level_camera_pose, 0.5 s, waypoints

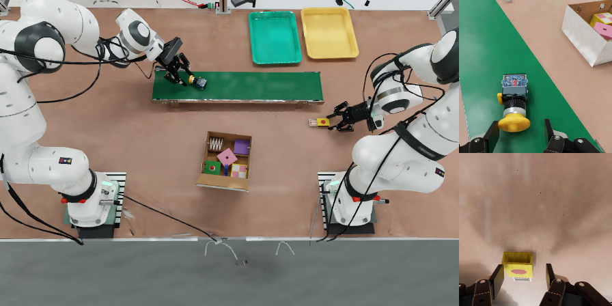R 474 1094 526, -70 71 -2, 0 -2 -100, 56. L -174 1023 702, 62 72 -31, -42 -3 -91, 58. Camera 1124, 1 95 33, 100 -1 0
R618774381430571498500498400056 L457756426562572469458497409058

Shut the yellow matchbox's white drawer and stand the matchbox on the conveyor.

R617776384429571500500500400056 L459758428564571470458499409058
